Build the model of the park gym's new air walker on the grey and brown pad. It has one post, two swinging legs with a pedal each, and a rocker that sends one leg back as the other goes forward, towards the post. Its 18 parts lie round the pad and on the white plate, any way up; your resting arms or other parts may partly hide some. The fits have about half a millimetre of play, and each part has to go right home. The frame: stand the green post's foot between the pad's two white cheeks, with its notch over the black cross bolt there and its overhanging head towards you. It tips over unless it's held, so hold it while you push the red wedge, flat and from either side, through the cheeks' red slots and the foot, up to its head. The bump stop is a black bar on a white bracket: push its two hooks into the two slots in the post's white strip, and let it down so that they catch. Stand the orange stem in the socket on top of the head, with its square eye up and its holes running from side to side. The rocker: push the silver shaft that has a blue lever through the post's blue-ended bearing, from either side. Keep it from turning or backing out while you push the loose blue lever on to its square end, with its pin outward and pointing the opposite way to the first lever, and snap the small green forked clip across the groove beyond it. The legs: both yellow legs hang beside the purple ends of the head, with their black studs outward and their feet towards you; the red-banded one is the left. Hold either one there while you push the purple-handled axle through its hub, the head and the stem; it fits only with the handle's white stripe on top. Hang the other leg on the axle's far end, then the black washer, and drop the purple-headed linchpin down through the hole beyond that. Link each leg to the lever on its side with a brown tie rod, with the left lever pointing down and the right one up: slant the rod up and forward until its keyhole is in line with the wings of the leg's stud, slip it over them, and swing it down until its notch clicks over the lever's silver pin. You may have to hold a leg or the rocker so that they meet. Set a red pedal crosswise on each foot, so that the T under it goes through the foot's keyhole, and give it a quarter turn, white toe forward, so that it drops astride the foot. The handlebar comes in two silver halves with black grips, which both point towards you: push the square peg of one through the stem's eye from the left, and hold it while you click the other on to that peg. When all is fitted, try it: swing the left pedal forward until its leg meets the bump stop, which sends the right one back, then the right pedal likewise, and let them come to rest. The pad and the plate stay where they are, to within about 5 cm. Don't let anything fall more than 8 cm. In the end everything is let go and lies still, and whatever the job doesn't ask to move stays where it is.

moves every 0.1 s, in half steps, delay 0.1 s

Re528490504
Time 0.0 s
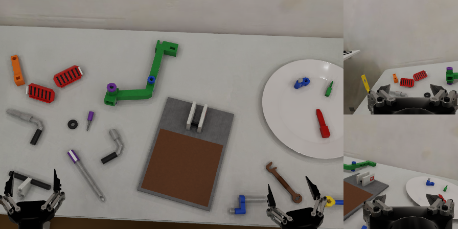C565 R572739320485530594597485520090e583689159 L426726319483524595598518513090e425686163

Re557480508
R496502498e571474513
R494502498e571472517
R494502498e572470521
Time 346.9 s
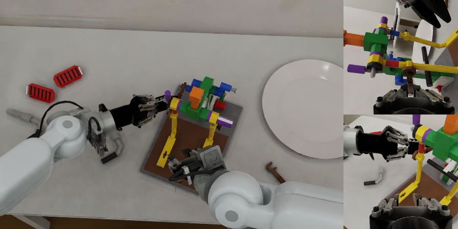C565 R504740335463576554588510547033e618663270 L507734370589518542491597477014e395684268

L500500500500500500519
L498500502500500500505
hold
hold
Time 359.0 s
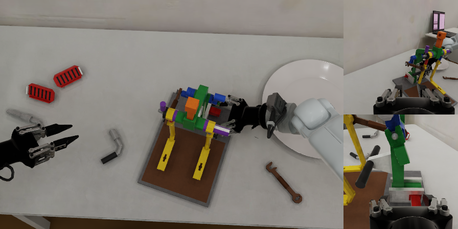C565 R525766372420554524529500596072e604668282 L449714337580536549557484419034e363636234

R472500476498492502490
R479500481498494502490
R487500489498496502490
R494500494500498502490
R500500500500500500490
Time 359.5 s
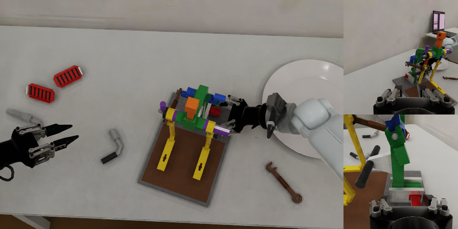C565 R525766372420554524529500596072e604668282 L449714337580536549557484419034e363636234

R498500498500500500517
R498500498500500500518
R498500498500498500515
R502502500500500500505
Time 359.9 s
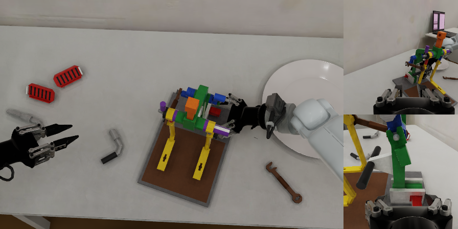C565 R525766372419554524529500596086e604668282 L449714337580536549557484419034e363636234

hold
hold
hold
R516490495
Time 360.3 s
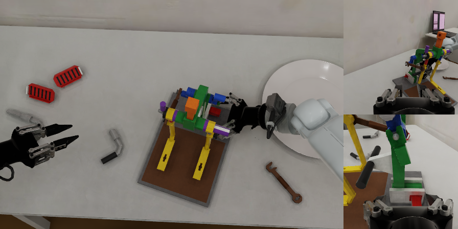C565 R525766372419554524529500596088e604667281 L449714337580536549557484419034e363636234

R529480490
R549468489
R557462486
R553470482506492494500
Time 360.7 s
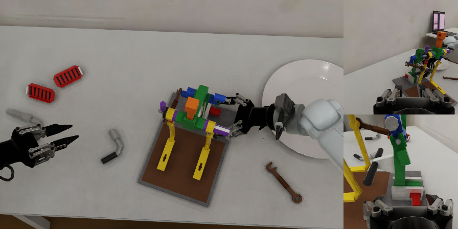C565 R530762370419554524528500596088e609665279 L449714337580536549557484419034e363636234

R543480479511486487500
R528488476517480483500
R520492475521476481500
R520494475521474481500
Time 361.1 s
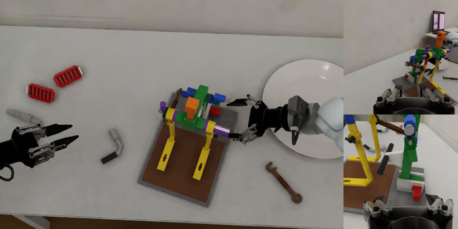C565 R538759365422560520517489598088e615659276 L449714337580536549557484419034e363636234

R518492475521474481500
R521494477521474481500
R520492475521474481500
R522494474519474481500
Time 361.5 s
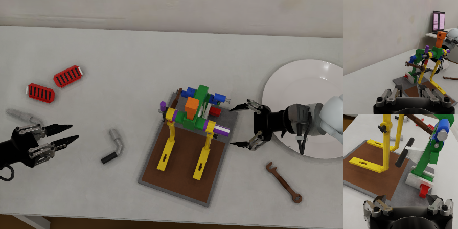C565 R542759359428568515495474596088e618653275 L449714337580536549557484419034e363636234

R520492475519474481500
R521494477519472481500
R521492477519472483500
R523494478521472483500
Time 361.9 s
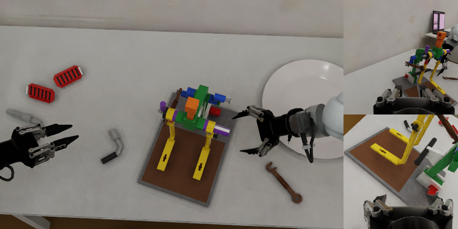C565 R546759353436576511472463589088e621647274 L449714337580536549557484419034e363636234

R522494476519472483500
R522494474519472483500
R522492476519470485500e519488479
R522494474517470485480e519490479
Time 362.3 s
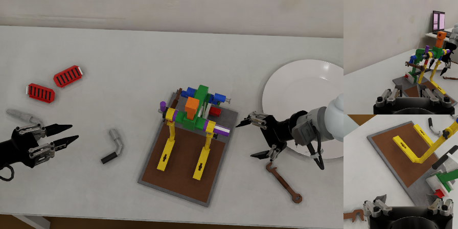C565 R551759348444582509449457575088e624643271 L449714337580536549557484419034e363636234

R523494478517472485480
R521492477517470485460
R522492476517470485460
R522494476517470485470
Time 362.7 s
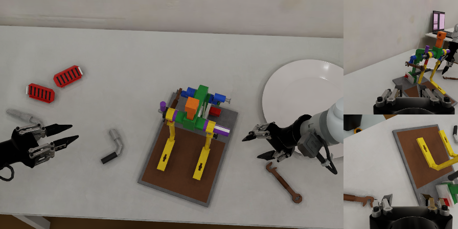C565 R556759343452587509430456556054e627641267 L449714337580536549557484419034e363636234

R522494476517470485487
R524494476517470485500
R524494476517470485500
R524494476515470485500
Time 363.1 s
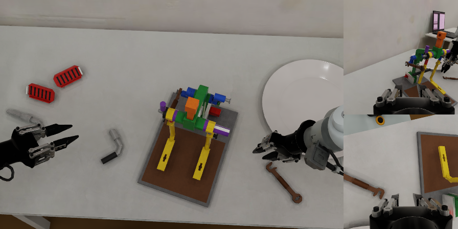C565 R562759339461591510415460533033e630638263 L449714337580536549557484419034e363636234

R522494474515468487500
R524494476515468487500e509474485
R526496476515468485500e509470487
R527494478515468485500
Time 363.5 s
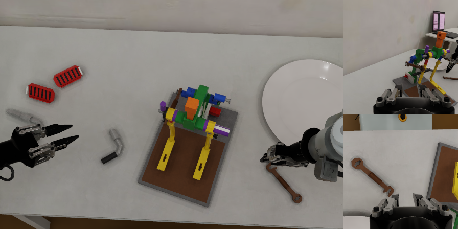C565 R567758334468594512406467508033e633635259 L449714337580536549557484419034e363636234

R525492478513468487500
R526494476513468485500
R527494478515468485500
R524494476513468487500e507470484
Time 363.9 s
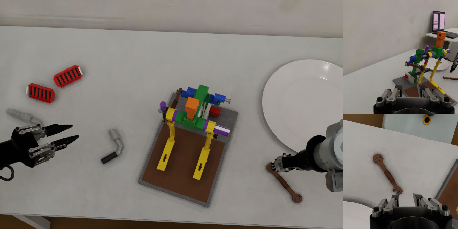C565 R572757330475596515404478481033e635632256 L449714337580536549557484419034e363636234

R526496476511468487500e505466488
R529494480513468485500
R523492482513472487500
R515494485508482493500
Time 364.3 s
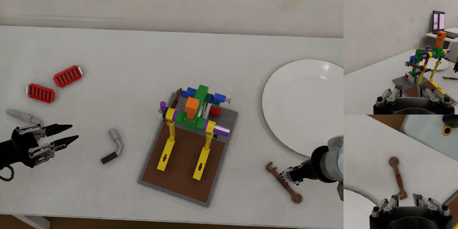C565 R578757326481596519410491458033e636627252 L449714337580536549557484419034e363636234

R511494489504486496500e498474500
R514494493504484494500e494468506
R514492493503484492500
R510492495506486494500
